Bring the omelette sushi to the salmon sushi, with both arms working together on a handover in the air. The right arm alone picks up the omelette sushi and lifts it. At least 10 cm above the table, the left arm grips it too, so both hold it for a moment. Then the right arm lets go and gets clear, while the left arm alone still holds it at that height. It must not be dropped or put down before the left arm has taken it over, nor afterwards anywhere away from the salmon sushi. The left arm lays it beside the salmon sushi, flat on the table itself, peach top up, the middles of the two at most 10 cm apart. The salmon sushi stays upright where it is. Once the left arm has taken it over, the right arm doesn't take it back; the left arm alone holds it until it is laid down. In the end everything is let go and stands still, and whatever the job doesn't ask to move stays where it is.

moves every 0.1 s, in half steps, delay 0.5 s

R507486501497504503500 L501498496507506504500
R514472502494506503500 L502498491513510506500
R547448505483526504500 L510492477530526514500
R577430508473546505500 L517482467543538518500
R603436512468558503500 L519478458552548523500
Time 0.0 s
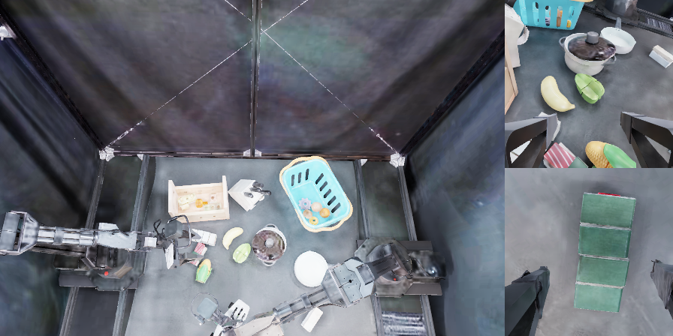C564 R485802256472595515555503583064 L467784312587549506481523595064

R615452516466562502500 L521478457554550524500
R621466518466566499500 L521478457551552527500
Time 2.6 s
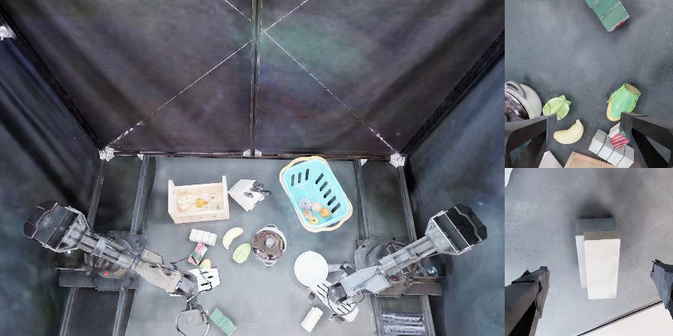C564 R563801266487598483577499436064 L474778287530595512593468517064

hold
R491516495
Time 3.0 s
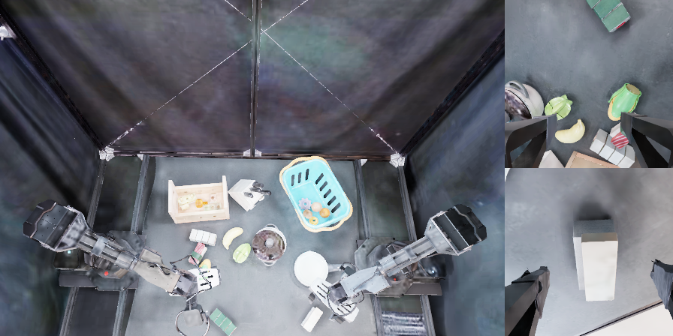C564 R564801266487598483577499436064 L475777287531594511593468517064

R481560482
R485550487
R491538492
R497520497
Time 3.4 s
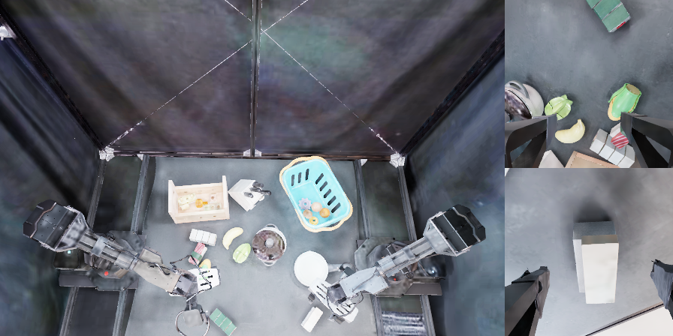C564 R563803266488598483577499436064 L475777287531594511593468517064

R499506499
hold
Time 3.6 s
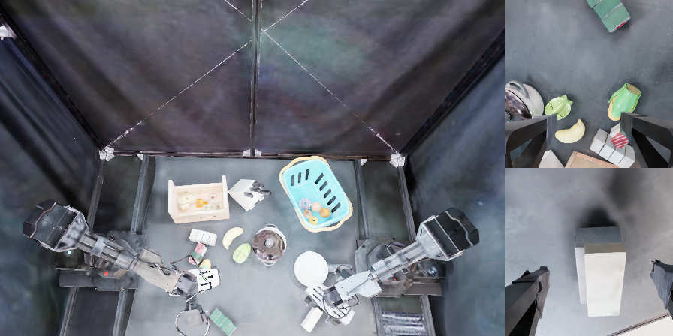C564 R561808264488598483578499437064 L475777287531594511593468517064

hold
hold
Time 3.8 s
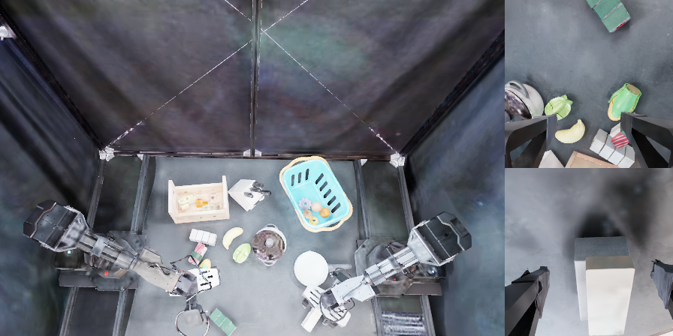C564 R560812263488598484578499438064 L475777287531594511593468517064

R500498500500500500460
R500498500500500500460
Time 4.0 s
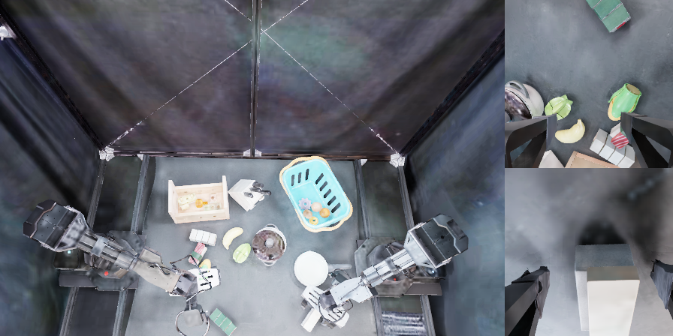C564 R560814263488598484578499437064 L475777287531594511593468517064

R500498500500500500460
R500498500499500501467
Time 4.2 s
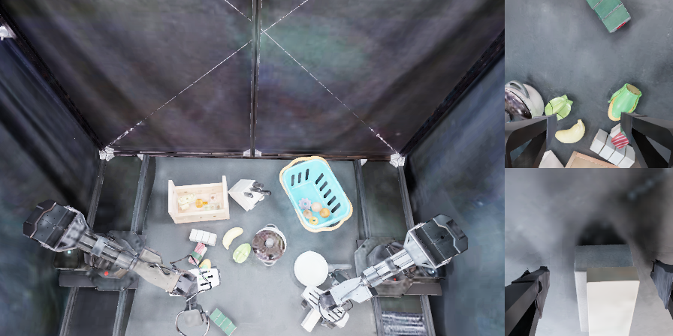C564 R560814263488598484578499438064 L475777287531594511593467517064

R500498500499500501468
R499498501500500500468
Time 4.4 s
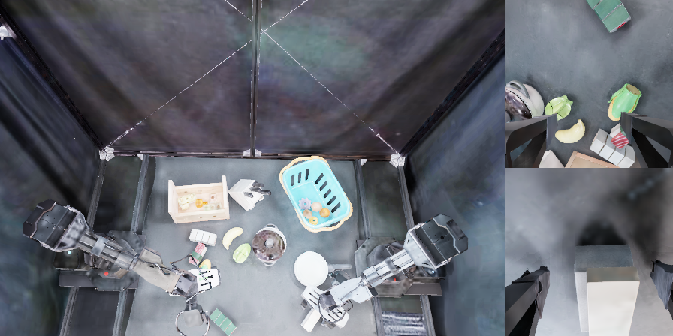C564 R560814263488598484578499438057 L475777287531594511593467517064

R496482502
R496466502
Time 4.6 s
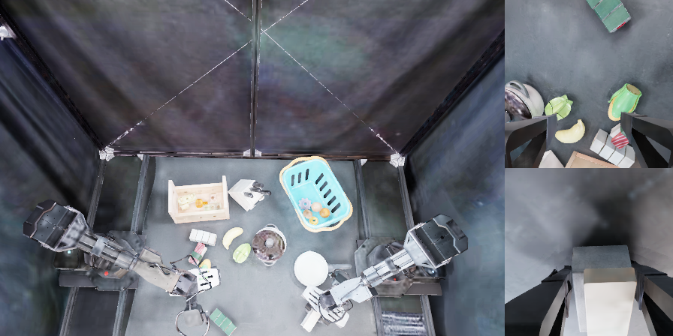C564 R560814263488598484578499438033 L475777287531594511593467517064

R471430514499494501490
R447402525497490503490
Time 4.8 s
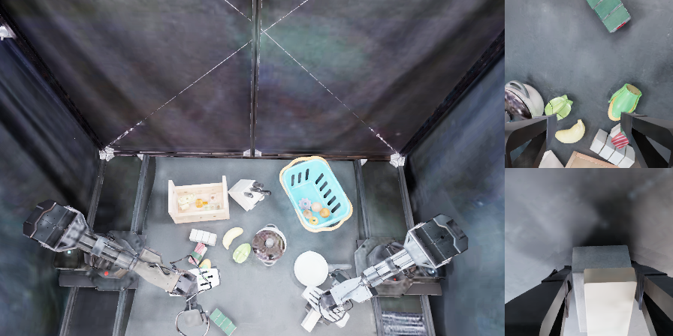C564 R560814263488598483578499438033 L475777287531594511593467517064

R413406551497488503490
R393424567499486501490
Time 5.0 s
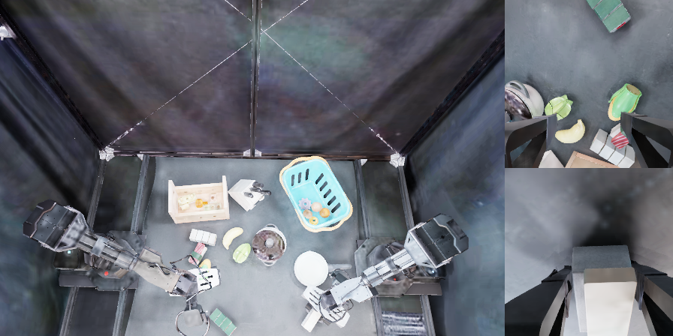C564 R560814263488598483578499438033 L475777287531594511593467517064

R378442578499486501490 L510500495503508506500
R375450581499486501490 L521500492508514512500
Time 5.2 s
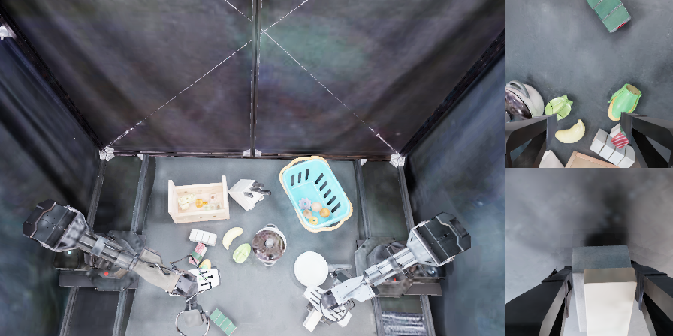C564 R561811263489598484579498439033 L475777287531594511593467517064

R373454580499486501490 L540502485514524521500
R372454581499486501490 L552502482521532527500
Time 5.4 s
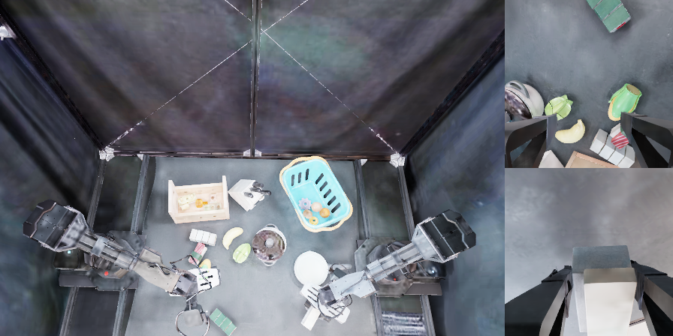C564 R557803265490598483583499444033 L475777287531594511593467517064

R371452582497484503490 L557502479523538529500
R372450584499484504490 L558500477523538532500
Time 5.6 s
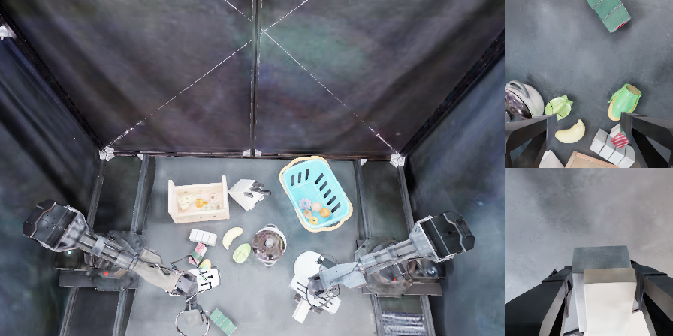C564 R548797271491598482586499449033 L475777287531594511593468517064

R376452582499486504490 L558500475521536530500
R381452581499486504490 L557500476523536529500
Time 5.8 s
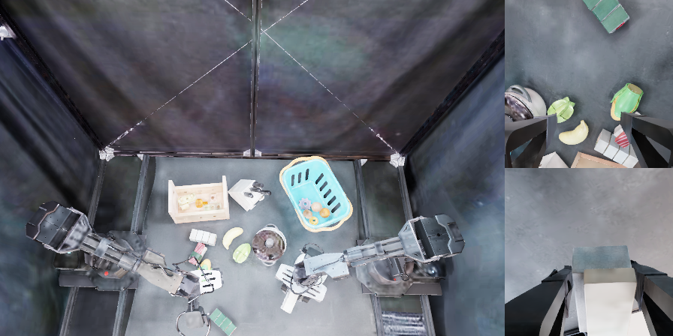C564 R538794278492598482589498454033 L477777286528595512595471511064

R407460564499490504490 L552504496514524518500
R430464550500494506490 L547508516506510508500
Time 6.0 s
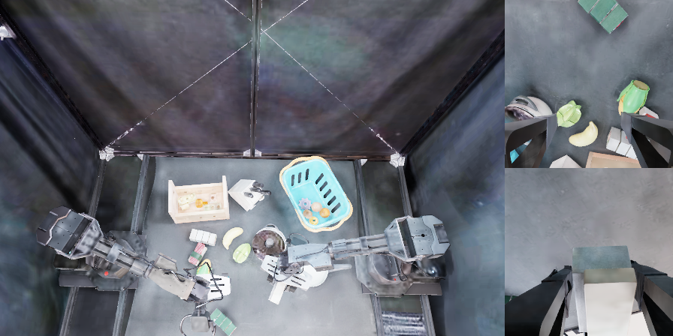C564 R528791284494598481591498460033 L481777285521596516598479499064

R460472529500498506490 L538514548
R478478518 L532518575
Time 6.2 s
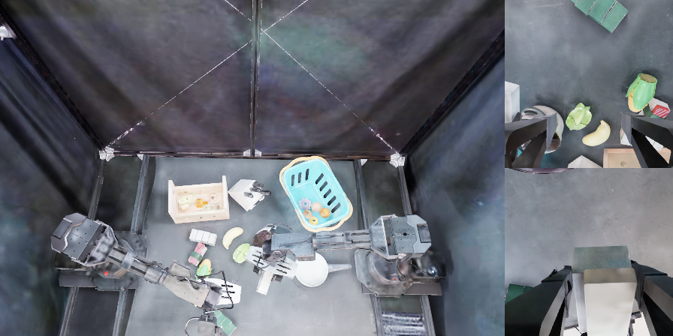C564 R517788291496598480594497465033 L487777283514597520598488486064

R488480513 L526518572
R488480513500502506490 L516520560
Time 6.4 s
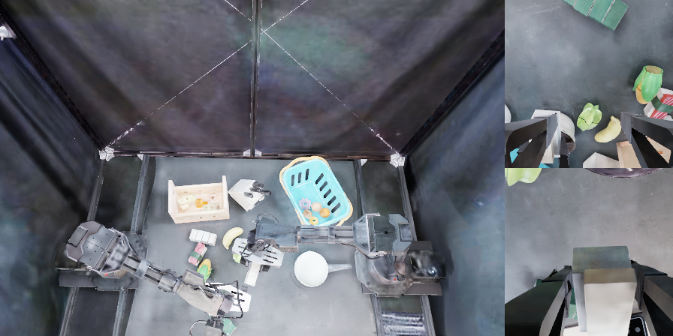C564 R508785297497598480595497470033 L492777281509597524597497476064

R489480515500502506490 L506514535
R489480512500502506490 L499508518
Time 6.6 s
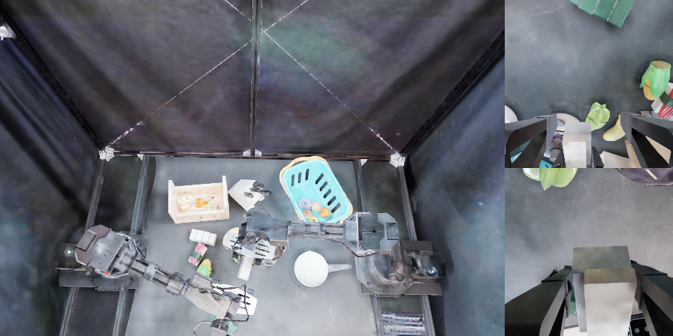C564 R504784300498598479596496472033 L495778281508596525596499472064

R493484510 L496506510
R495488506 L496504507
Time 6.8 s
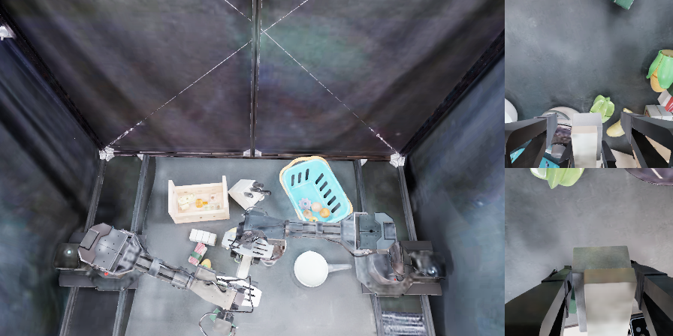C564 R503784300498598479596496473033 L498779287508596525596499473064

R497492503 L496506507
R499494501 L496506507
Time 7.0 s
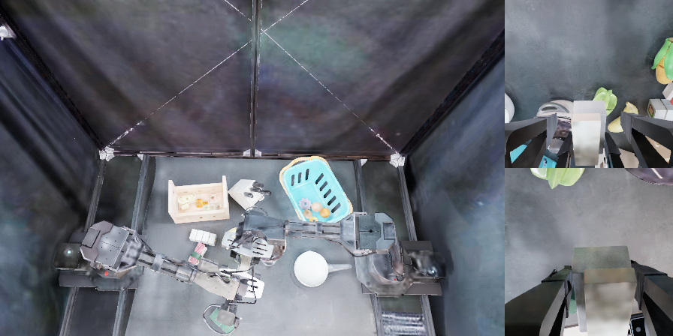C564 R503784300498598479596496473033 L500780291509596525596498473064

R500494500 L496504507
L497504506
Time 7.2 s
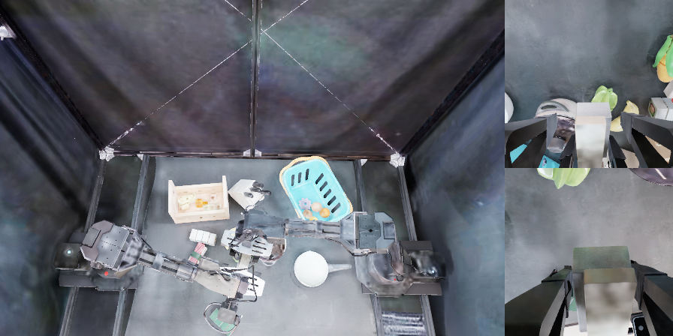C564 R502783301497598479596497472033 L500781292509596525596498473064

hold
hold
